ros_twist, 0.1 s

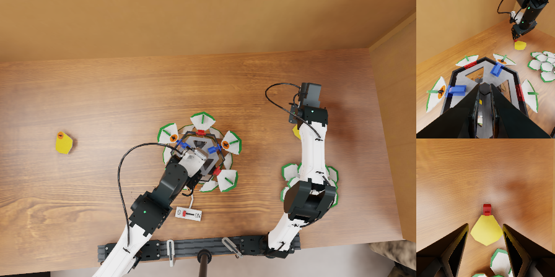R 470 -410 79, 16 -37 -91, -26 -91 32, 56. L 326 -6 245, 59 -49 -64, -64 -77 -1, 16. Camera 271 -28 1115, 12 -2 -99, -4 -100 1

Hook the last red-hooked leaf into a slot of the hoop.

right_twist: {linear: {x: 0.000, y: 0.000, z: 0.000}, angular: {x: 0.00, y: 0.00, z: 0.00}}
right_gripper: {position: 0.057}
left_twist: {linear: {x: 0.001, y: 0.002, z: 0.004}, angular: {x: 0.01, y: 0.00, z: 0.45}}
left_gripper: {position: 0.000}
